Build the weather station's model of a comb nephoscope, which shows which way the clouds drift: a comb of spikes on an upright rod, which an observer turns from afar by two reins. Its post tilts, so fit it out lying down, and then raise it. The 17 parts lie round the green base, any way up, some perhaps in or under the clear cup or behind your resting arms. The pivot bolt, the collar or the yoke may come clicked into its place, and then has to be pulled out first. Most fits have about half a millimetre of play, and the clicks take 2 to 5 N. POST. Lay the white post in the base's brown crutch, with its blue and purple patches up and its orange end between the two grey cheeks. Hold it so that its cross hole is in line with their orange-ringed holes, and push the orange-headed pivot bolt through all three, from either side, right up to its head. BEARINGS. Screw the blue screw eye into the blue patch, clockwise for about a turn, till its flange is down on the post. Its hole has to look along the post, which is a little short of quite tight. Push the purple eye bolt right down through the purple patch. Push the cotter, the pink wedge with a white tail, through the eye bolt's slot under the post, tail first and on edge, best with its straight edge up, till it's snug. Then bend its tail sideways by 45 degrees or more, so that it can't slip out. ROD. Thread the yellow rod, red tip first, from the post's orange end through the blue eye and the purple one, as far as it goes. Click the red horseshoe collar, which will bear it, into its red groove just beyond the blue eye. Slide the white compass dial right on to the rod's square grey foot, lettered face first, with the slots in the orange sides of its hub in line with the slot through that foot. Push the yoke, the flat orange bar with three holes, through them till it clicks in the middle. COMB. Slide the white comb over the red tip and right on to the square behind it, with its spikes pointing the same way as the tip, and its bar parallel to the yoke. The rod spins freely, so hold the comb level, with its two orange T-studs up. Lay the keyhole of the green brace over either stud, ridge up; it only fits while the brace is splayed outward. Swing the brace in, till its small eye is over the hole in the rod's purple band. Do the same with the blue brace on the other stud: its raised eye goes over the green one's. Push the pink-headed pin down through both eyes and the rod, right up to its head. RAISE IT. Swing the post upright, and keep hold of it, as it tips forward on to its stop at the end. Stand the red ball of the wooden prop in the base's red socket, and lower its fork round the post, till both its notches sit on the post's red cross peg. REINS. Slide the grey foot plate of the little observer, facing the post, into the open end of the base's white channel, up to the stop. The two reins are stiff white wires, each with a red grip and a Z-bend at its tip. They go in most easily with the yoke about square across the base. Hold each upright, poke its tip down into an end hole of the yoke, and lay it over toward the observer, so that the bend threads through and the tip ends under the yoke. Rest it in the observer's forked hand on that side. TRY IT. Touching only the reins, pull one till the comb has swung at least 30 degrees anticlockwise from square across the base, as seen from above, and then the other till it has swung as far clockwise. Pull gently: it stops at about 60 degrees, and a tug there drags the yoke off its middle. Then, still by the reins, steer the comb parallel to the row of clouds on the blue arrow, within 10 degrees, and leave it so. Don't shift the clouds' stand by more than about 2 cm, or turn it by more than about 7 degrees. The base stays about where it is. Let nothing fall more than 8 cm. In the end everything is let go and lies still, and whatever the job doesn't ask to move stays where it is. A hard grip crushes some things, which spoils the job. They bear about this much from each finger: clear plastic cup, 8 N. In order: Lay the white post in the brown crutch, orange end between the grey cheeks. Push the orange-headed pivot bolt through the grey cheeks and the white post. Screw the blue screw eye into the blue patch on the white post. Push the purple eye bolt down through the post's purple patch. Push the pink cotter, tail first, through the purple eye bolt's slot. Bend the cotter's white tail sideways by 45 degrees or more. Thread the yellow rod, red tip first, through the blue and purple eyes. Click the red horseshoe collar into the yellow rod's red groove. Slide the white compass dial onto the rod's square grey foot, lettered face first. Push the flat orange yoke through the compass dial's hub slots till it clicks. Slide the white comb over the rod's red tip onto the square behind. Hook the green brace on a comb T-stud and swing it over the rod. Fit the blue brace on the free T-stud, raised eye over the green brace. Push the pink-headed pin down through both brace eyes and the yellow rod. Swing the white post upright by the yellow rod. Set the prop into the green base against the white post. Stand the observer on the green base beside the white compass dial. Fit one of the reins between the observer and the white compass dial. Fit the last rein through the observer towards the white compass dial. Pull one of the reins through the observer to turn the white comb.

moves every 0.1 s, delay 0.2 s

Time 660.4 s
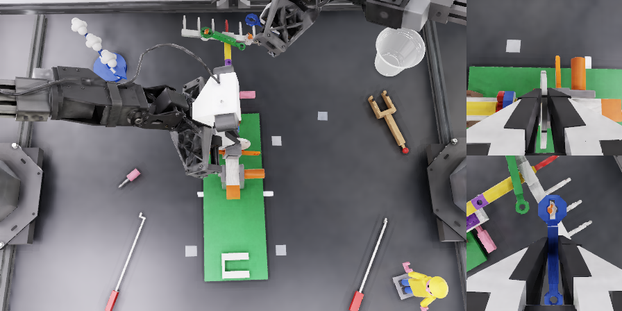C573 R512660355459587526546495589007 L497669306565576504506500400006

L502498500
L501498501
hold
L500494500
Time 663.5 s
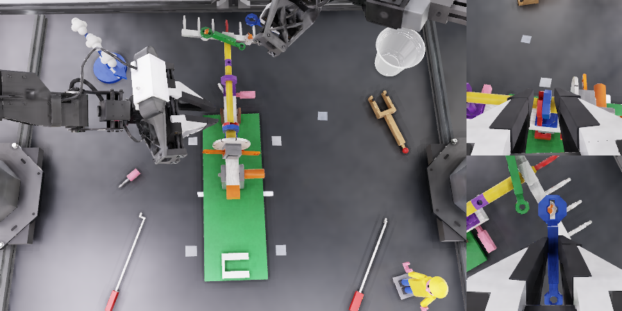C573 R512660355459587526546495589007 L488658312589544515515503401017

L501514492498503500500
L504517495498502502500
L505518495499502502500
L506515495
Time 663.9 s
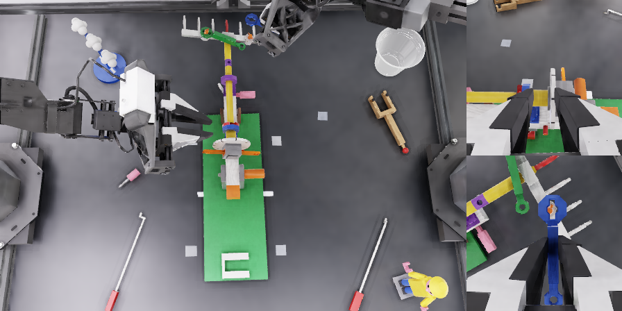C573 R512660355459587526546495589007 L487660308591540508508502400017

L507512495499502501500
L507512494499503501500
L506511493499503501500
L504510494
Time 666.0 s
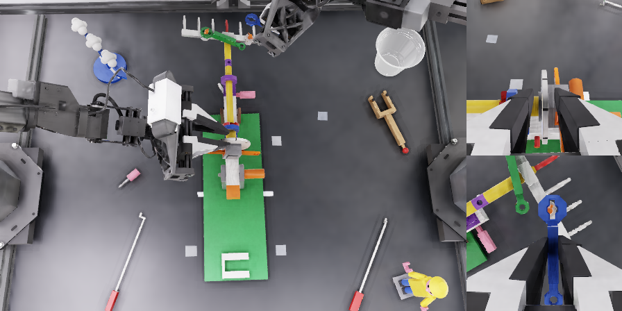C573 R512660355459587526546495589007 L494668306591542504505500400017

L506501500
L505501500
L504499500
L502499500
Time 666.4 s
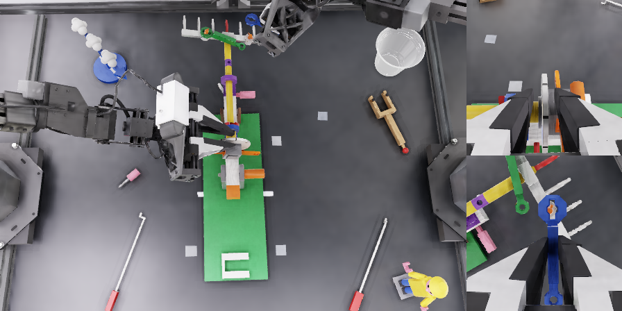C573 R512660355459587526546495589007 L496669306590542504505500400017

hold
hold
L500498500500500499482
L500498500500500499482
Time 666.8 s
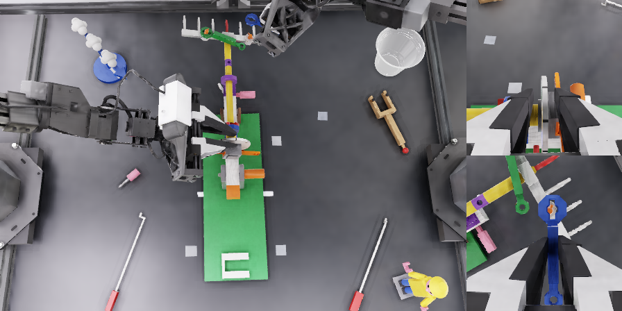C573 R512660355459587526546495589007 L496669306590542504505500400017

L500499500501500500494
hold
hold
hold
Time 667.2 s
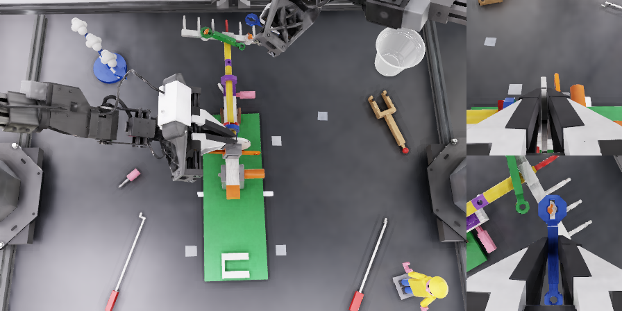C573 R512660355459587526546495589007 L497669306591542504505500400004

hold
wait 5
L499500501500500495497
L498500501500500490497
L496503501499499487497
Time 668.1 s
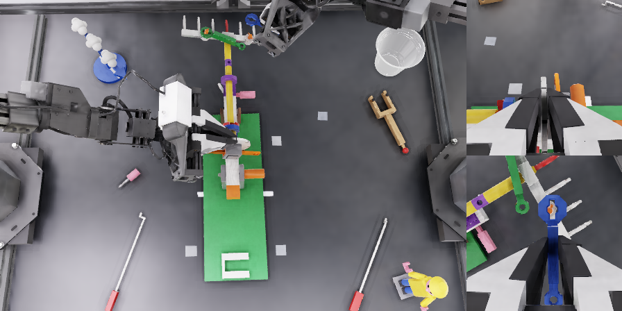C573 R512660355459587526546495589007 L497669306591541504504501400004

L496502501499499486497
L495502501499499486497
L495503501499500486497
L496502501500500491497
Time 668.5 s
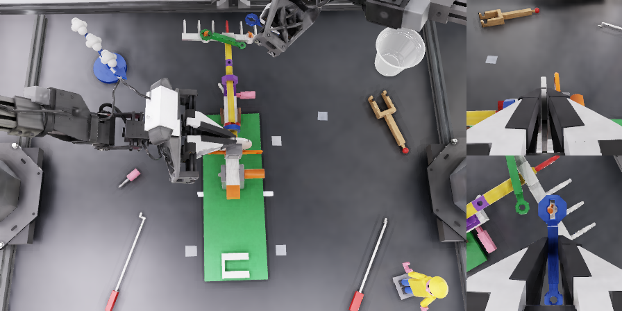C573 R512660355459587526546495589007 L496669306596527504504501400004

L496502501500499496497
L497502501
L497503501
L498502500
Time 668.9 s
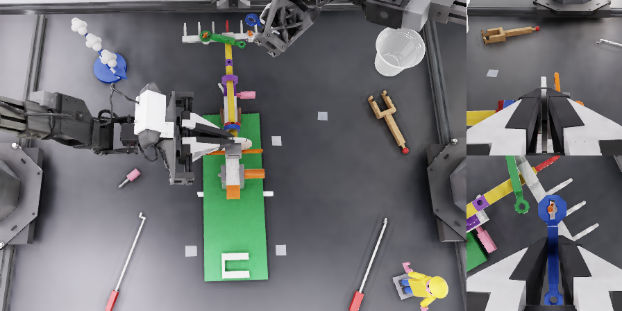C573 R512660355459587526546495589007 L496669306598518505505501400004

L498502501
L498502501
L498502501
L498502500
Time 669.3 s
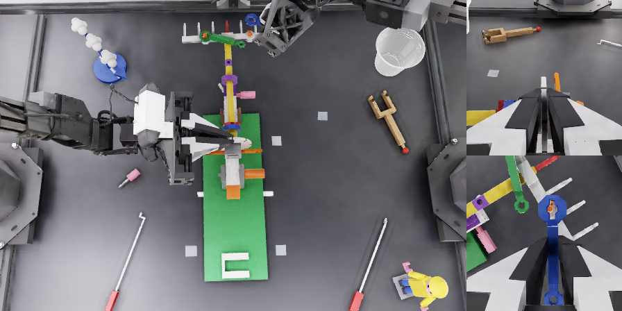C573 R512660355459587526546495589007 L496669306598517505505500400004

L499503500
L499502500
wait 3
R492504502
R485508504
R484508503
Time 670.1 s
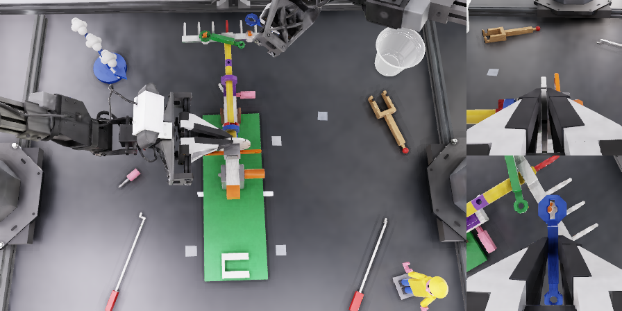C573 R512659355459587526546495589007 L496669306598517505505500400004

R484510502
R484510501499500500493
R485509500
R487507500
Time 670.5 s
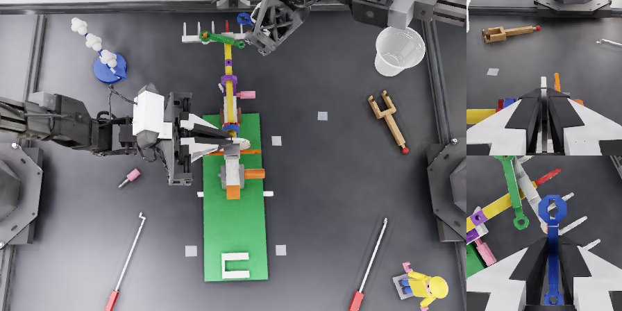C573 R508662357459587527546495589007 L495669306598517505505500400004

R490505499
R492507497
R494508497
R495511496
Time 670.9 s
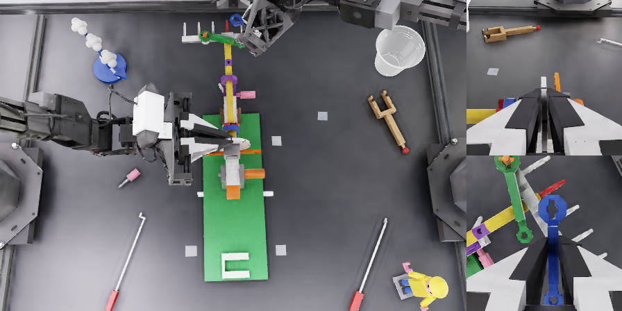C573 R505663357459587526546495588007 L495669306598518505505500400004

R496512495
R497511495
R499510495
R500508496
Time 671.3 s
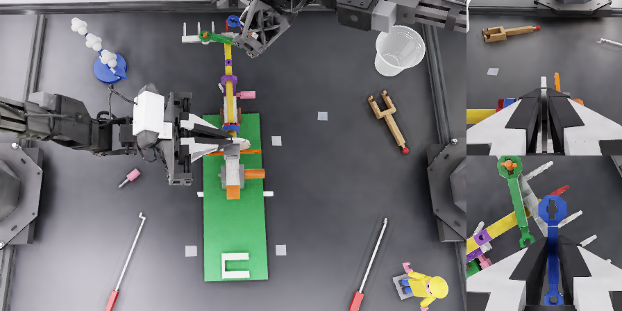C573 R504664357458587527546495588007 L495669306598518505505500400004

R500509495
R500508495
R499508495
R499506496
R500504498
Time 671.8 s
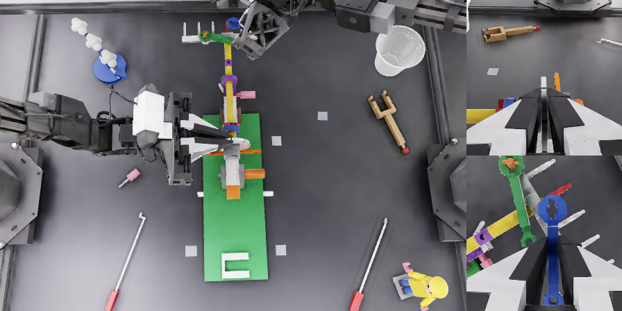C573 R504665357458587527546495588007 L495669306598518505505500400004

hold
hold
hold
hold
